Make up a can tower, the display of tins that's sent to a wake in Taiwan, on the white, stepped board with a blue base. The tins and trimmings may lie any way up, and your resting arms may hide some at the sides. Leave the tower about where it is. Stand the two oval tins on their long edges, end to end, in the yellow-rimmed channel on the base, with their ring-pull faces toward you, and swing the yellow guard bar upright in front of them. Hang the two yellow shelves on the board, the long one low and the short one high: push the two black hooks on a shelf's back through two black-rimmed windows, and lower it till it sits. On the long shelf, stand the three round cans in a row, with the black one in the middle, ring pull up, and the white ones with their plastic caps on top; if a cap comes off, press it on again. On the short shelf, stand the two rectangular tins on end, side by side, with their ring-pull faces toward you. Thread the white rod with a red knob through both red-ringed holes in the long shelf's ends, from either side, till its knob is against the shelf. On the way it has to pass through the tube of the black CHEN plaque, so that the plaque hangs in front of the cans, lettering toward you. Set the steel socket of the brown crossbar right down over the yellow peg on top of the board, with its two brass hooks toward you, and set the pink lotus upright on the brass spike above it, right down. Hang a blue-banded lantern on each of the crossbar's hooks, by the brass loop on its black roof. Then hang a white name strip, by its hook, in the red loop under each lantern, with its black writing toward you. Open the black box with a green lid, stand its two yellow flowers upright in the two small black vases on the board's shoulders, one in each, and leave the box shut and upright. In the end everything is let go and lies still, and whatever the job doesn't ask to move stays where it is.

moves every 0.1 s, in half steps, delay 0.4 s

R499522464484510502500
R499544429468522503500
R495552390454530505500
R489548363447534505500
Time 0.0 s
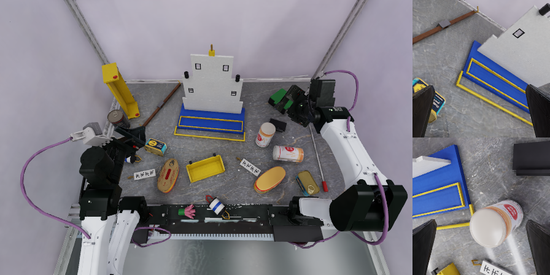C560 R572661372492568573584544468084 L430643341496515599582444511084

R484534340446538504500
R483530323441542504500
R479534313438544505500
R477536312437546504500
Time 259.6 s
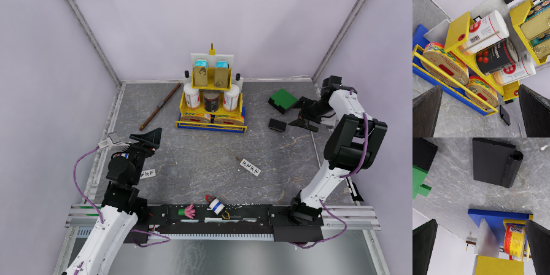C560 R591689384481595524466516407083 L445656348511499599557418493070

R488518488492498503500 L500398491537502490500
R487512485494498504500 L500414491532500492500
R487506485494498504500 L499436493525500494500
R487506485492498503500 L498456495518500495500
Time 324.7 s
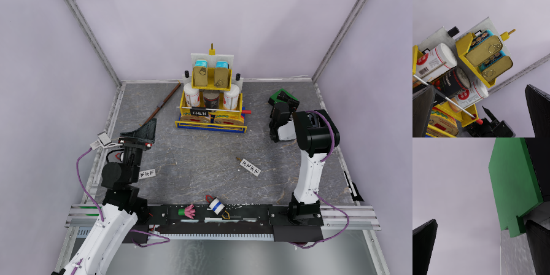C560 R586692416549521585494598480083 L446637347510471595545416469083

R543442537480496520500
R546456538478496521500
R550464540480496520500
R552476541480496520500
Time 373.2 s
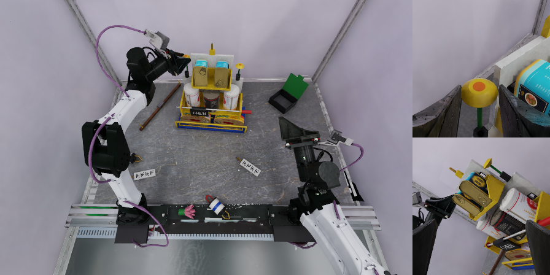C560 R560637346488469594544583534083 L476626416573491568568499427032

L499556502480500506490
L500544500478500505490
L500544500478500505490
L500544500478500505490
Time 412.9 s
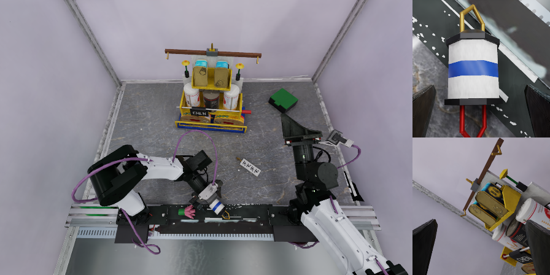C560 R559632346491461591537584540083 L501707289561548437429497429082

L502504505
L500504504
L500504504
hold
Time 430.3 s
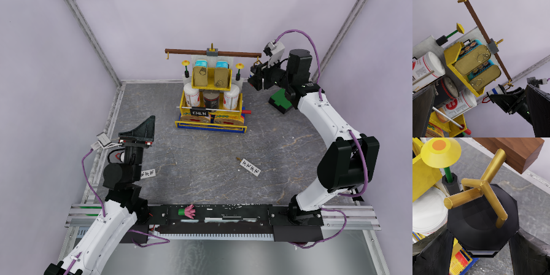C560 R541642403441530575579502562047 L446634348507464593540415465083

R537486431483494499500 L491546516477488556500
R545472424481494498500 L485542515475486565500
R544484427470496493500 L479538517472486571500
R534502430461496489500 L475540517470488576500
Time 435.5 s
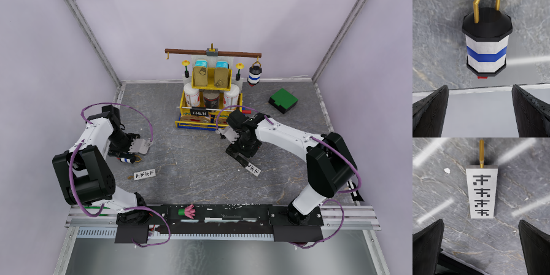C560 R537697335494600504561500580070 L400695345499600502485502401058

hold
hold
L501498503
L500498504
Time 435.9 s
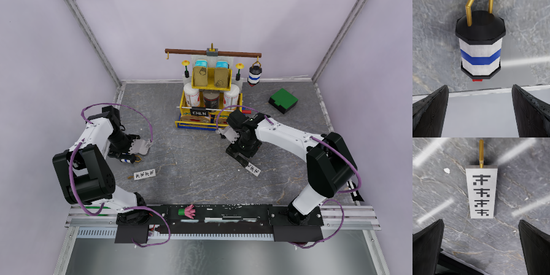C560 R537697335494600504561500580070 L400695344500600499486499401058

L500498504
L500498504
L500498504
L500498504
L500498504
L496512509506498507520
L492526514508494512520
L492546514508494512515
L491558509507494510500
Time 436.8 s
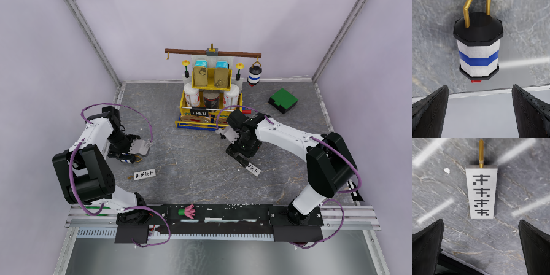C560 R537697335494600504561500580070 L401695344500600499485499401058

L493562510505496509500
L494562508504498506500
L498552505503500503500
L503546499500502500500
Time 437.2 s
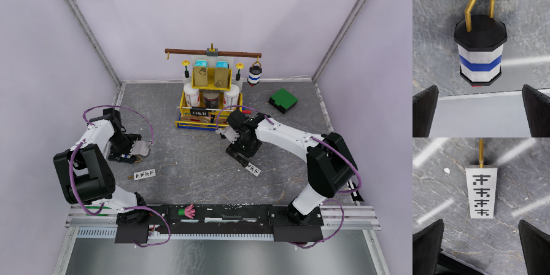C560 R537697335494600504561500580070 L400699344499600500487500401077

L504530502
L504518502
L505510504
L505508502
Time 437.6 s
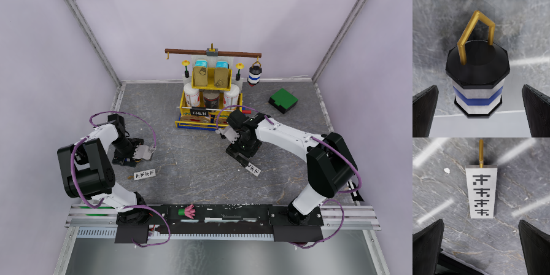C560 R537697335494600504561500580070 L400708343499600500487499401077

L504508500
L504508500
L504506500
L502504501
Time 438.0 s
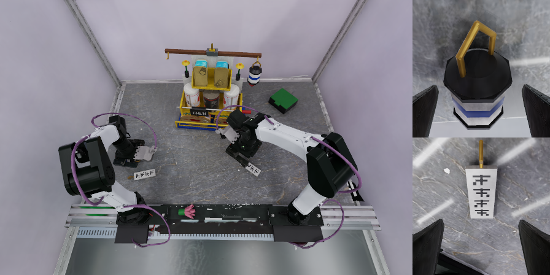C560 R537697336494600504561500580070 L400709344499600500487499401077

hold
L502502501500500500460
L502502501500500500460
L502500501500500500460
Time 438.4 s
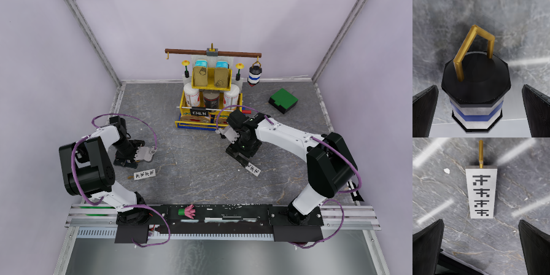C560 R537697336494600504561500579070 L400710343499600500487500401077

L503500499498500499460
L501500498498500499460
L501500498498500499460
hold
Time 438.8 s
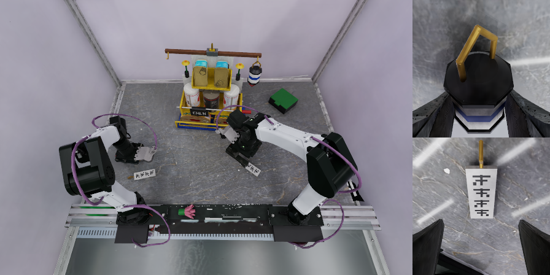C560 R537697336494600504561500579070 L400710344499600500487500401041

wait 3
L503478503507500499490
L504458506515500500490
L516428507515490485490
L525402509516482470490
L539380515508470453490
L546372519502460442490
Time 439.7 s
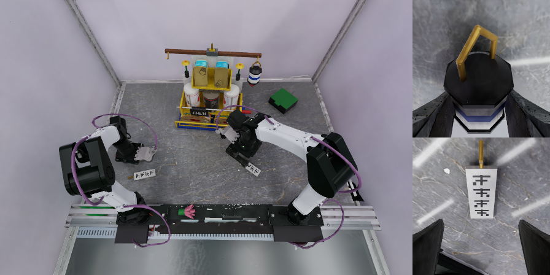C560 R537697336494600504561500579070 L400710344499600501486500401042

L564358522496454437490
L585354521492452431490
L600354525490452430490
L608350529492452431490
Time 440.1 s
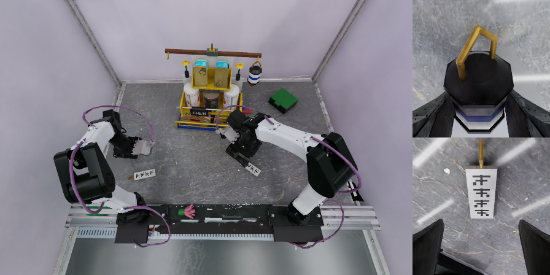C560 R537697336494600504561500579070 L404698347511599507492508401042

L613352536494454431490
L622352542494456431490
L624356551495458432490
L625358558495458432490
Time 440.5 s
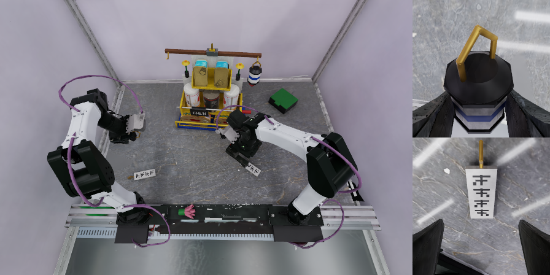C560 R537697336494600504561500579070 L412677356536592513513509401042

L621358576503460431490
L621356592508460429490
L610366591511464431490
L602374594514466434490
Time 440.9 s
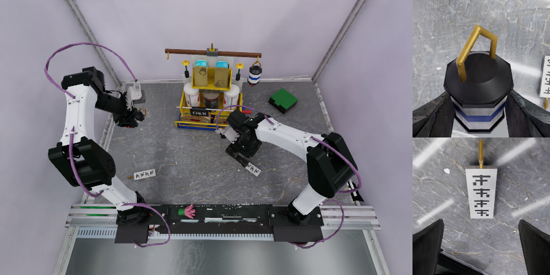C560 R537697336494600504561500579070 L427657365556579522532504405042

L583392583515472441490
L569404577517476448490
L553418568519480454490
L545424562519482458490
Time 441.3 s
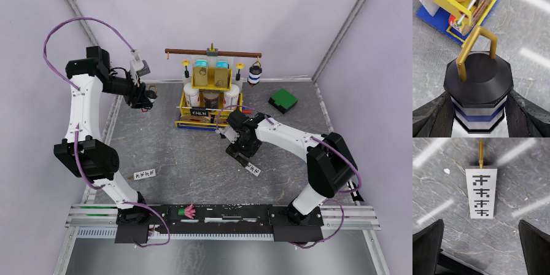C560 R537697336494600504561500579070 L443642376571562534548493412042

L537422554522484462490
L532416550527486464490
L525422542527488468490
L519426535526490472490
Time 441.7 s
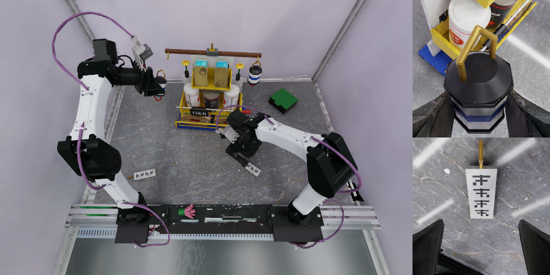C560 R537697336494600504561500579070 L453637387577547543556480420042

L513440534523492478490
L510454535521492483490
L505462537519494491490
L502470540519494497490
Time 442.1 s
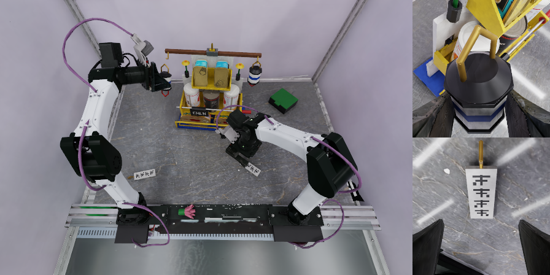C560 R537697336494600504561500579070 L457638394579536549560471425042

L498472534518496499490
L496468529518496499490
L494454524522496501490
L495444520524496500490
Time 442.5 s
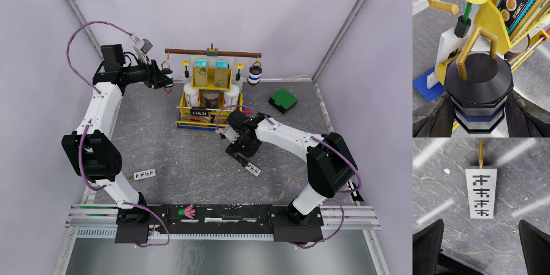C560 R537697336494600504561500579070 L458638398579531552561468427042

L495442520524496500490
L496444518524496500490
L495448515522496501490
L495458511517496501490
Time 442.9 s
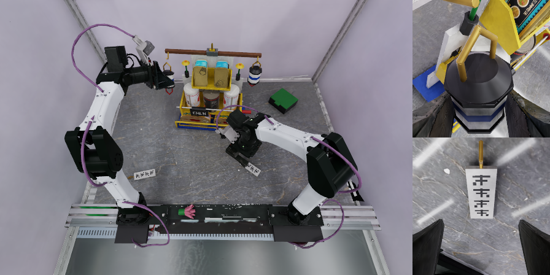C560 R537697336494600504561500579070 L459641400579532552560466428042

L496470505511498500490
L498478499507498499490
L497486497
L498490495
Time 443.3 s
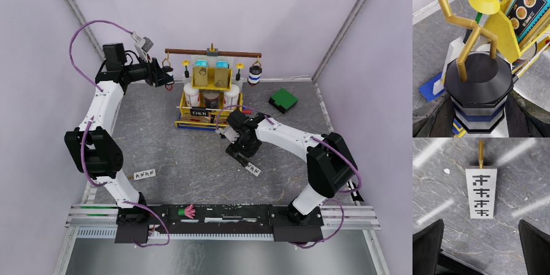C560 R537697336494600504561500579070 L458638402579529554561470427042

L499494493
L498500495
L499506497
L499512497
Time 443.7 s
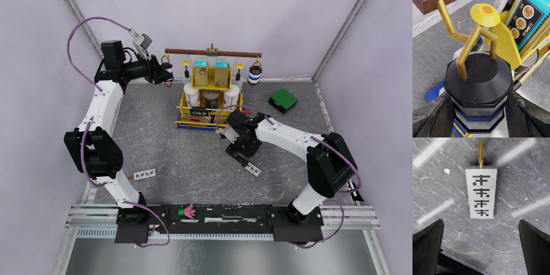C560 R537697336494600504561500579070 L458635403579527556562473426042

L501514498
L501514498
L501512498
L500508500
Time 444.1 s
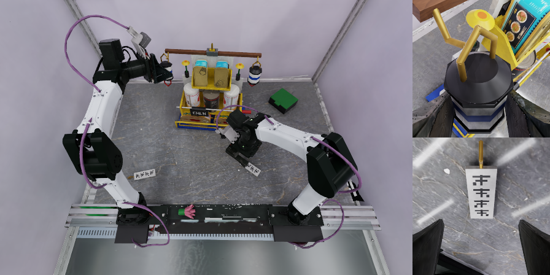C560 R537697336494600504561500579070 L458633402579525556562474426042

L500504500
hold
hold
L501504512502498501490
L501504522502494501490
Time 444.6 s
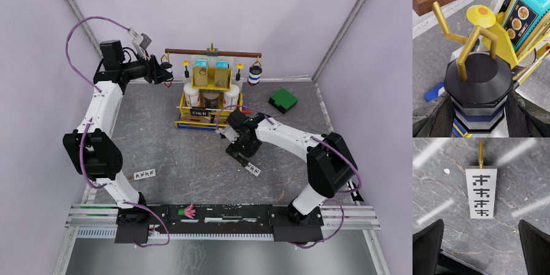C560 R537697336494600504561500579070 L458634402579526556562473426042

L502506529504494502490
L505508533502494501490
L509522535
L510536535
L509536539505500498490
L507532543510500498490
L509514539526502496490
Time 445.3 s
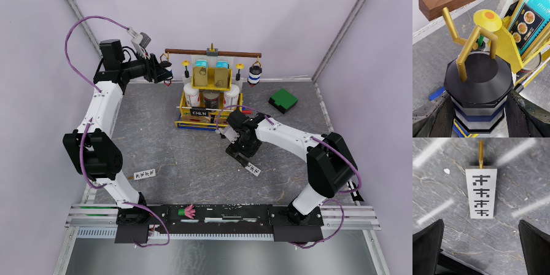C560 R537697336494600504561500579070 L458633404577526559564474428042

L510494535541504497490
L511494529546506495490
L514486524550506496490
L512492523544506496490
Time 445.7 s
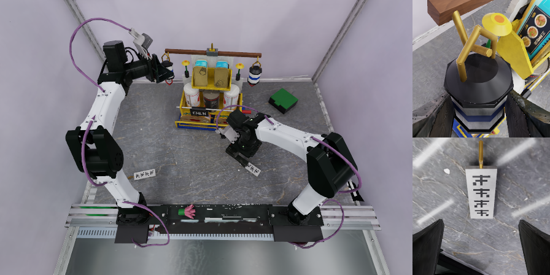C560 R537697336494600504561500579070 L458636407576523560564477427042

L510506522534504498490
L510506518523504497490
L509506513514504498490
L508506510507504499490
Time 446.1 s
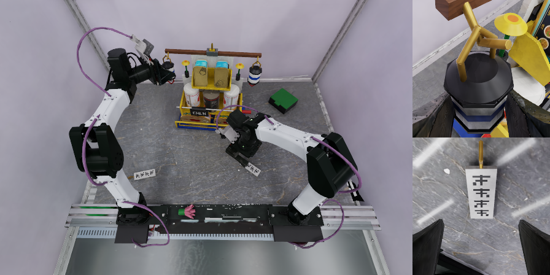C560 R537697336494600504561500579070 L458639411577512563564487424042

L508514510
L507520508
L507522508
L507522508
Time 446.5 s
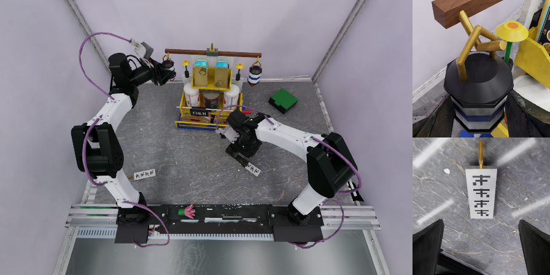C560 R537697336494600504561500579070 L459638412577504564564496423042

L506516505
L504506502
hold
L497496501
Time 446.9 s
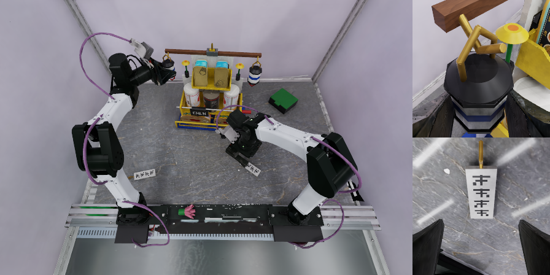C560 R537697336494600504561500579070 L459638413578503563563497423042

L497496501
L497496501
L497496501
L497496501
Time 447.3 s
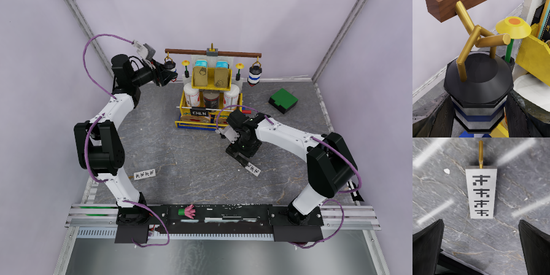C560 R537697336494600504561500579070 L460640413578504562562496422042

L497496501
L497496501
L497496501
L497496501
R503506497496502489500
R507514494489504480500 L500496500
R507526494482504472500
R509544491474502464500
R506554487471500463500
R501552487474498466500
R500560491482498477500
R501570492491498485500
R510562483492496490500
